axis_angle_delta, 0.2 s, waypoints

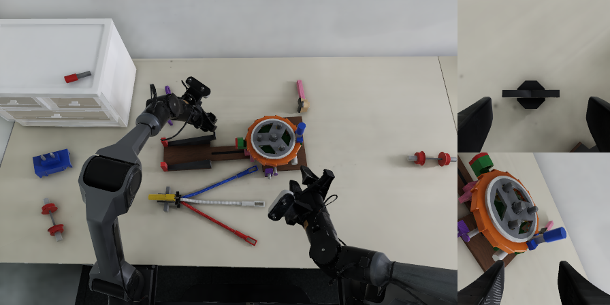R 240 -127 202, 87 15 -48, 49 -45 75, 41. L 478 128 74, 38 -32 -87, -63 -78 1, 73. Camera -11 4 989, 37 5 -93, 2 -100 -4

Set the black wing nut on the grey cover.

right position: 0.0 0.0 -0.1; rotation: -0.97 -0.02 0.26 0.2; gripper: 4.2
left position: 0.0 0.6 -0.6; rotation: 0.53 -0.31 0.79 0.6; gripper: 7.4
